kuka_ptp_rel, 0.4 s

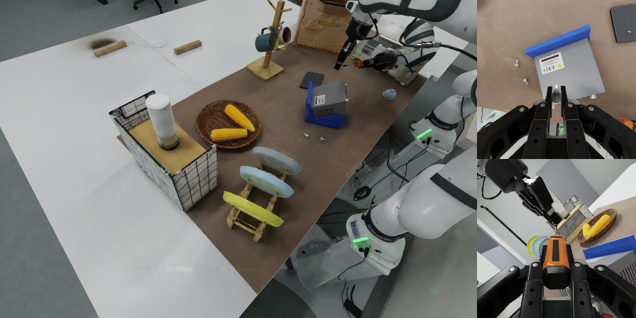R joints -42 -17 56 -157 131 92 -101, 434 -55 236, 35 93 13, 70 -17 -70, 25. L joints -5 2 -30 -101 4 101 -45, 486 92 261, 2 9 -100, 19 -98 -8, 14. Camera 254 958 743, 34 -44 -83, -72 -69 8

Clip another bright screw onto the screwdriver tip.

R: PTP_REL {A1 -0.07, A2 -0.22, A3 -0.04, A4 -0.06, A5 -0.11, A6 -0.25, A7 0.32}
R: GRIP(0.3)
L: PTP_REL {A1 -0.53, A2 0.07, A3 0.42, A4 0.18, A5 0.58, A6 -0.22, A7 -38.20}
L: GRIP(0.1)
